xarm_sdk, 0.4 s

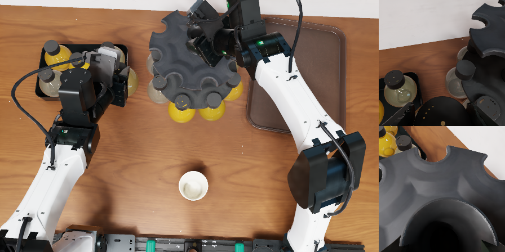R 493 16 240, 47 62 -63, 82 -58 4, 38. L 412 197 229, 88 -23 -41, -25 -97 0, 42. Camera 37 26 905, 33 0 -94, 3 -100 2
right.set_servo_cartesian([493.2, 15.6, 239.9, 176.3, -51.0, 57.7])
right.set_gripper_position(350)
left.set_servo_cartesian([411.9, 196.9, 229.3, -179.7, -65.8, -14.8])
left.set_gripper_position(380)

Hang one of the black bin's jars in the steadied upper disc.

right.set_servo_cartesian([491.2, 13.9, 233.2, 177.6, -49.4, 56.7])
right.set_gripper_position(296)
left.set_servo_cartesian([377.1, 151.4, 238.6, -179.3, -66.8, -19.2])
left.set_gripper_position(332)
